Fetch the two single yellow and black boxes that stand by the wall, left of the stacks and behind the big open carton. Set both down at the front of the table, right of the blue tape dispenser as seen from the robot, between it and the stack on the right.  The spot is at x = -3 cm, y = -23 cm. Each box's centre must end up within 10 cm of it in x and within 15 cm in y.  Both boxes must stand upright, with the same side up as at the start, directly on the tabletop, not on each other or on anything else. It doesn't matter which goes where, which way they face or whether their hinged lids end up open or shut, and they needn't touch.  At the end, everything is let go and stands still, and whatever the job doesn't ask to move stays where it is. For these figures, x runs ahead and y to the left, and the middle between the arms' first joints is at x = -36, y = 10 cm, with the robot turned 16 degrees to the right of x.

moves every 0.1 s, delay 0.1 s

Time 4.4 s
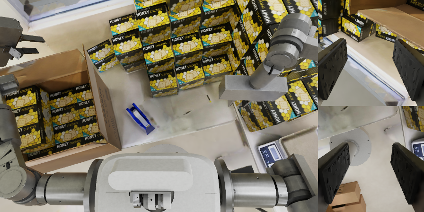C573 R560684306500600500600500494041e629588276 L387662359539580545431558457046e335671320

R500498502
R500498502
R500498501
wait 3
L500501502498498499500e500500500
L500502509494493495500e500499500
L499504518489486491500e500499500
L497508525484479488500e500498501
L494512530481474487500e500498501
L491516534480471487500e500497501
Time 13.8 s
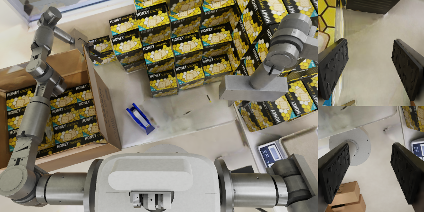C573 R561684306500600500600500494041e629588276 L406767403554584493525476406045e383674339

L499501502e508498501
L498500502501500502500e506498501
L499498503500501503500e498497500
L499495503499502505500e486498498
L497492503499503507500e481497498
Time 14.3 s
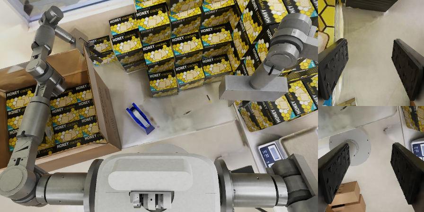C573 R561684306500600500600500494041e629588276 L406767403551586491525475406045e382674339

L497489503499502509500e475497496
L495487503500502510500e474496495
L497486503502502509500e477496495
L497486503503502508500e478495495
L497488503503501507500e484496496
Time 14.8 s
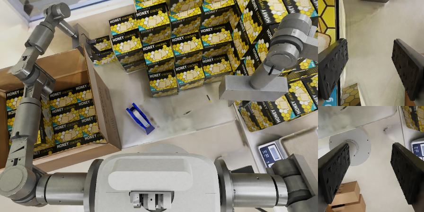C573 R561684306500600500600500494041e629588276 L406762404536593489525479406045e370673337

L496492503503500504500e490497497
L497496503e496498499
L498498503
L499499502
L499499502
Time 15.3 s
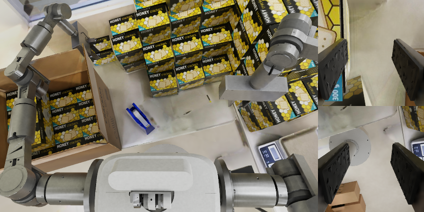C573 R561684306500600500600500494041e629588276 L404759404532594491526482405045e365672336

L499499502
L500498503
L500499502
hold
hold
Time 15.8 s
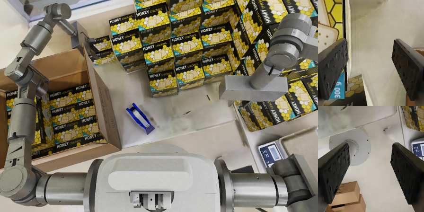C573 R561684306500600500600500494041e629588276 L404759404531595491526483405045e366672336

hold
L501502497497500500500e508500502
L505505489493499498500e521501506
L510507482490498495500e525501506
L510505485492499496500e521502505
L505503493496499498500e509500502
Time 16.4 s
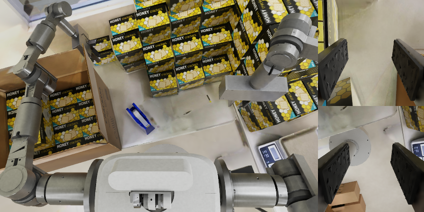C573 R561684306500600500600500494041e629588276 L406761400535592483527473408045e373673338

L502501498
Le497498500
Le496497499
hold
L500502502501500502500e500500500
L499507507502501506500e515498503
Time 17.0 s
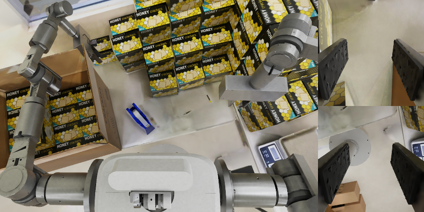C573 R561684306500600500600500494041e629588276 L407761399536591481526470408045e376673338

L498512510503502509500e537496505
L497512510504503512500e548493505
L498507509504504513500e552492503
L494503506503503512500e539494500
L499501503502503507500e525496499
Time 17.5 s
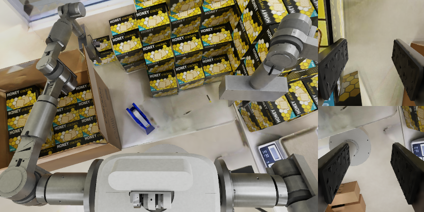C573 R561684306500600500600500494041e629588276 L404767403516597485527481406045e396670340

L500500503501501503500e512498499
L501499502
Le506498500
L499500503
L500500502
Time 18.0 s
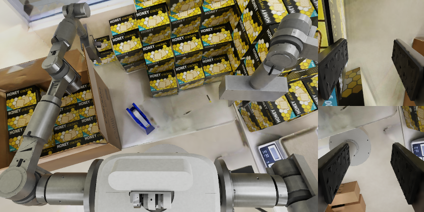C573 R561684306500600500600500494041e629588276 L404767403511598485526482405045e401670340

L500500502e506498500
L501500503
L500500502
Le506498500
L501500502
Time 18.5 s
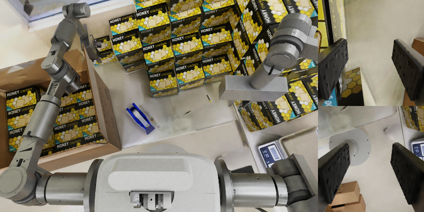C573 R561684306500600500600500494041e629588276 L404767403512598485526482405045e400670340

L500500502
L500500503
L500500502
Le506498500
L500500502
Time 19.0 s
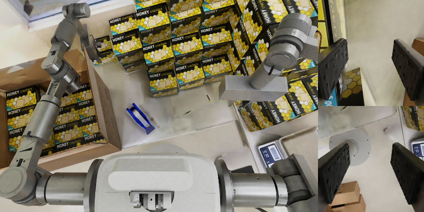C573 R561684306500600500600500494041e629588276 L404767403512598485526482405045e400670340

L500499502
L500499502
L500499503e499499500
L502496504e487501501
L501493505e475503500
L500489505e462506500
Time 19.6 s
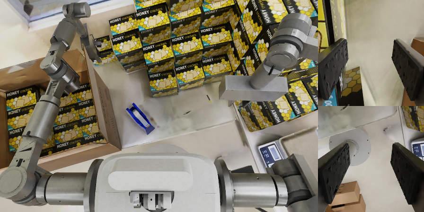C573 R561684306500600500600500494041e629588276 L404766403511598484527482405045e397670340

L497486504502501501500e457506498
L494487503503501502500e466505497
L495492502e480503498
L497497501e495502499
hold
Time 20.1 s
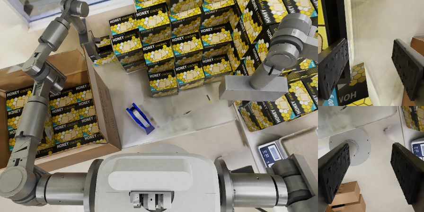C573 R561684306500600500600500494041e629588276 L405759405510599488526486404045e382671339

hold
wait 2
L499499501501500501500e498501500
L498496505503500503500e491504499
L496490509506501505500e484508497
L495485512509501507500e478509496
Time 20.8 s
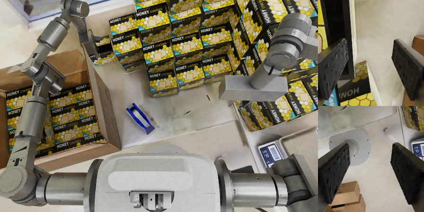C573 R561684306500600500600500494041e629588276 L404757406507599491526490404045e379672339

L496483513510500506500e479507495
L498487509507500503500e485505497
L498495503503500501500e493502498
hold
hold
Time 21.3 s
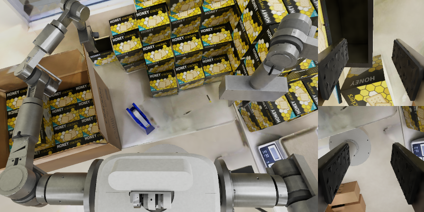C573 R561684306500600500600500494041e629588276 L403751411500600503526503403045e372675337

hold
hold
hold
hold
L497498507504499503500e497500499
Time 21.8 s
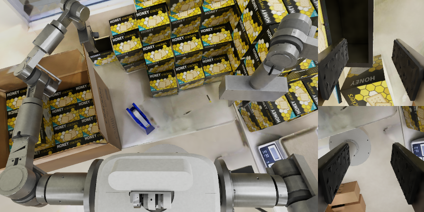C573 R561684306500600500600500494041e629588276 L403751411500600503526503403045e372675337

L493494521513499509500e490501498
L496490529520500511500e484502496
L499492521516500507500e487502496
L500497508506501503500e495501498
hold
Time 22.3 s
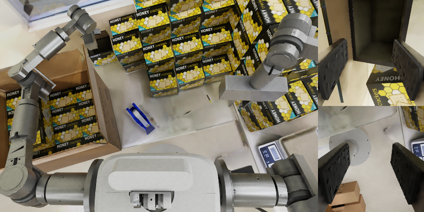C573 R561684306500600500600500494041e629588276 L402748420489596525525528407045e367675336

hold
hold
hold
L501500500500500500540
L501500500500500500540
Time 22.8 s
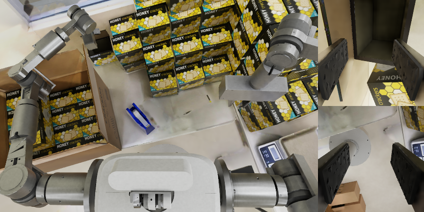C573 R561684306500600500600500494041e629588276 L401748421488596526526528408055e366676336

L500500500500500500529
L500500500500500500509
hold
hold
hold
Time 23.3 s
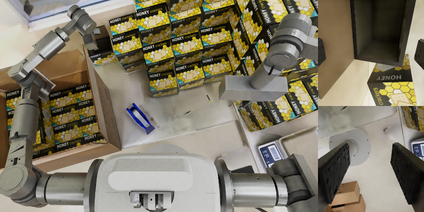C573 R561684306500600500600500494041e629588276 L401748421488596526526528408093e367675336

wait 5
L496503495497500499500e500500500
L489511481488499497500e503498501
L487518464479498494500e509495503
L493517453474498489500e512494503
L503511452474499484500e513494503
L511503459479499483500e511494503
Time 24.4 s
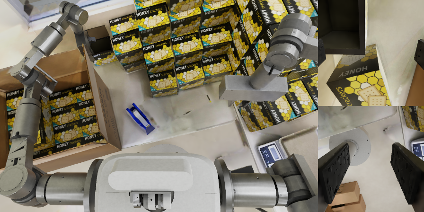C573 R561684306500600500600500494041e629588276 L396756404499600493528493404093e370675337

L510499475488499488500e505496501
L504499491496499496500e500499500
hold
hold
hold
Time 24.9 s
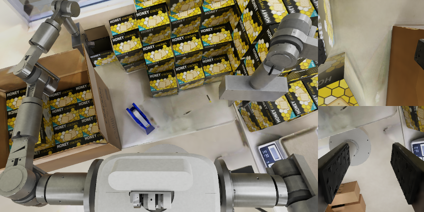C573 R561684306500600500600500494041e629588276 L399756395513597477526475407093e373673338

hold
L500501502500500498500e500500500
L502504507501499494500e503501501
L503508512503498490500e506501501
L503512514504497488500e509501502
L501516513504496486500e515502502
L501520510504496486500e519505503
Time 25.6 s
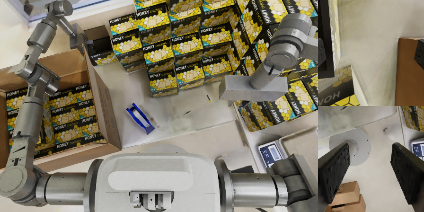C573 R561684306500600500600500494041e629588276 L400761400530594482525474407093e375673338

L502523505504496488500e518509502
L502523499503496490500e514509501
L504519495502497492500e508505500
L503513496501498495500e502503500
L500505498e500502500
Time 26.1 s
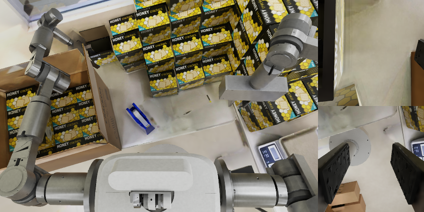C573 R561684306500600500600500494041e629588276 L401771401548587490526475407093e382674339

hold
hold
hold
hold
L500500500500500500460
L500500500500500500460
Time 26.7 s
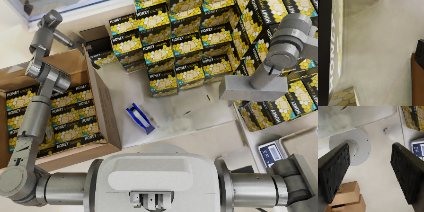C573 R561684306500600500600500494041e629588276 L401771401549587490526475407093e382674339

L500500500500500500460
L500500500500500500460
L500500500500500500460
L500500500500500500474
L500500500500500500486
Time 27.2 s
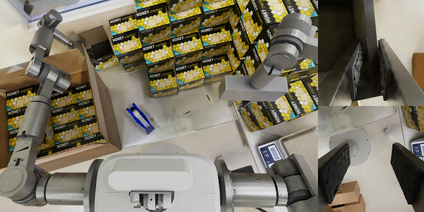C573 R561684306500600500600500494041e629588276 L401771401548587491526476406013e382674339

L500500500500500500489
L500501500500500500489
L500501499500500500490
L500500499
hold
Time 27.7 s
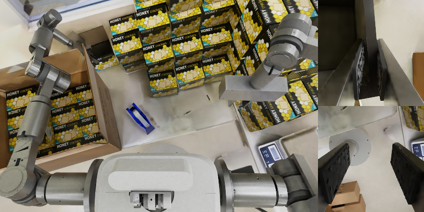C573 R561684306500600500600500494041e629588276 L400771401548587491526476406010e382673339

hold
hold
hold
L499493499499500498490e493500499
L496474493497501493490e481496498
L493453485496502488491e471490496
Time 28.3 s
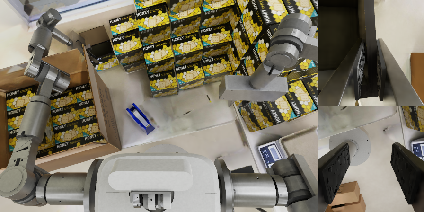C573 R561684306500600500600500494041e629588276 L401768400551585490524474406009e380673339

L491442480495504486493e467486494
L489445479496505487493e467489493
L493464484498504491493e480490496
L495487493499501497493e493494499
L499498499
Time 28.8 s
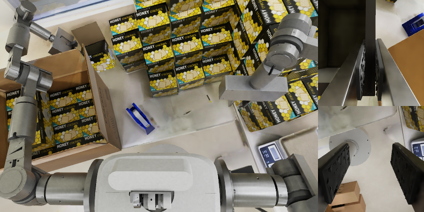C573 R561684306500600500600500494041e629588276 L396746391566572479513462408007e366670336

hold
hold
hold
L501499501e499500500
L502496501499501502493e498500499
L504493500498501504493e497500499
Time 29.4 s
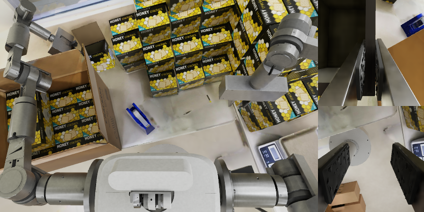C573 R561684306500600500600500494041e629588276 L397745391566572479513462408007e365669336

L507489501498502505493e499498500
L508486501498502507493e496499499
L507483502499502508493e494500498
L508481504500501510493e495501498
L506478505502499512493e493501498
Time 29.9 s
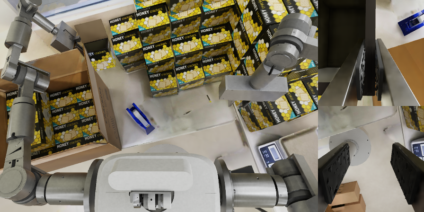C573 R561684306500600500600500494041e629588276 L401738391555580475515461409007e363669335

L505475506503498512493e491500497
L504473506505497512493e495499498
L503471507507495512493e491499497
L502470507508493511493e492499497
L502470507509492510493e493500497
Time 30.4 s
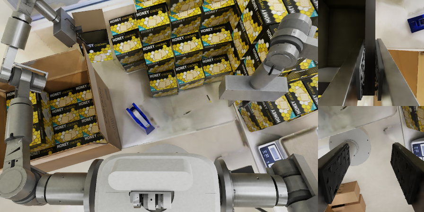C573 R561684306500600500600500494041e629588276 L404723395537592486529474408007e359670333

L503468507510492509493e494500497
L501470506510491507493e494500498
L501474504510492505493e493500497
L500478502508494503493e494501498
L501484501506495502493e497500499
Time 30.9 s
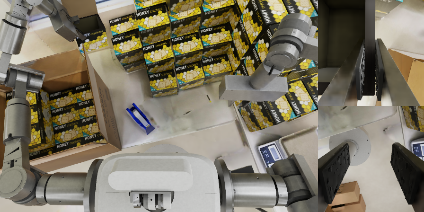C573 R561684306500600500600500494041e629588276 L405707398525596508546496411007e356670332

L501492501503497501493e498500499
L500498500e500500500
hold
hold
hold
